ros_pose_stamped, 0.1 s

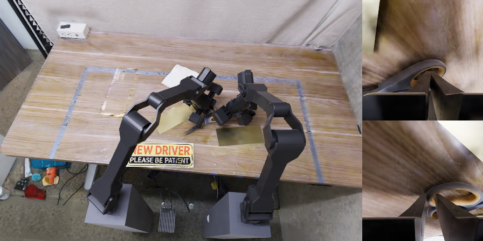R 397 -165 17, 19 32 -93, -70 71 10, 9. L 409 -116 15, 14 -50 -85, 80 -46 40, 0. Camera -103 3 838, 48 1 -88, 7 -100 2
right_pose: {position: {x: 0.3966, y: -0.1648, z: 0.0175}, orientation: {x: -0.362, y: 0.913, z: 0.116, w: 0.147}}
right_gripper: {position: 0.0091}
left_pose: {position: {x: 0.4087, y: -0.1161, z: 0.0147}, orientation: {x: 0.851, y: 0.450, z: -0.059, w: 0.264}}
left_gripper: {position: 0.0000}

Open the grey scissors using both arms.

right_pose: {position: {x: 0.3914, y: -0.1602, z: 0.0177}, orientation: {x: -0.353, y: 0.916, z: 0.115, w: 0.151}}
right_gripper: {position: 0.0034}
left_pose: {position: {x: 0.4035, y: -0.1144, z: 0.0150}, orientation: {x: 0.856, y: 0.439, z: -0.067, w: 0.265}}
